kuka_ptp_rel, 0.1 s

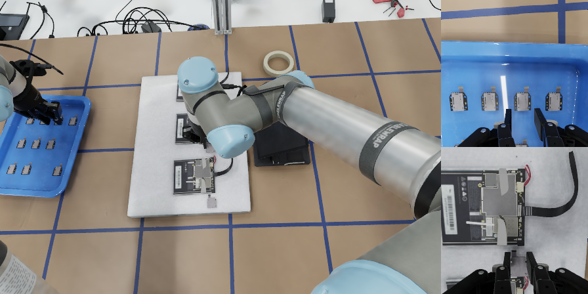R joints 117 -57 90 -125 -90 28, 534 47 47, 0 0 -100, -1 -100 0, 24. L joints -64 -124 -92 -53 90 28, 645 542 30, 0 0 -100, -5 -100 0, 34. Camera 188 -11 778, 42 4 -91, -2 -100 -5

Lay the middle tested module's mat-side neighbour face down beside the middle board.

R: PTP_REL {A1 0.01, A2 0.11, A3 0.04, A4 -0.15, A5 0.00, A6 0.01}
R: GRIP(0.1)
L: PTP_REL {A1 0.00, A2 -0.10, A3 -0.09, A4 0.19, A5 0.00, A6 0.00}
L: GRIP(34.4)
